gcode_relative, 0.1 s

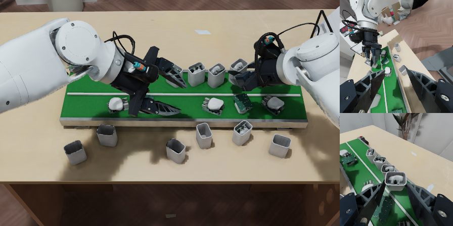R 659 -134 107, 51 51 -70, 70 -71 0, 42. L 518 18 183, 3 -77 -64, -89 26 -37, 50. Camera 3 -3 869, 57 4 -82, 4 -100 -2

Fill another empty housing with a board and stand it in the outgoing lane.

T1 G91 G1 X2.2 Y-0.5 Z-2.0 A-0.1 B-0.2 C-1.0 S0.0
T2 G91 G1 X0.0 Y1.7 Z0.1 A0.2 B-1.4 C-0.2 S50.7
